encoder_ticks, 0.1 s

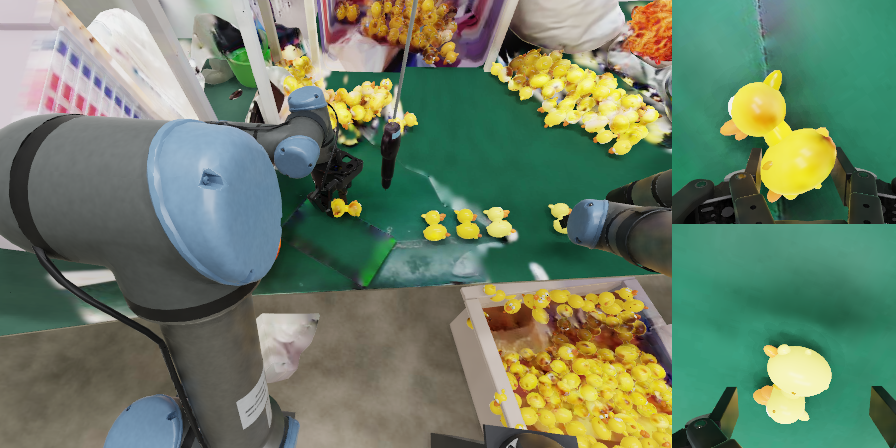R joints -98 -105 -124 -25 99 153, 518 -465 66, 29 12 -95, -34 94 2, 87. L joints -92 -118 -103 -60 80 122, 539 109 23, -19 -17 -97, -83 56 7, 50. Camera 67 10 760, 49 11 -86, 12 -99 -6
936,852,633,1768,3171,3793,87,1001,702,877,1366,2955,3431,50

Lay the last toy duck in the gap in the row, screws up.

936,852,633,1768,3171,3793,87,998,704,876,1365,2956,3433,10
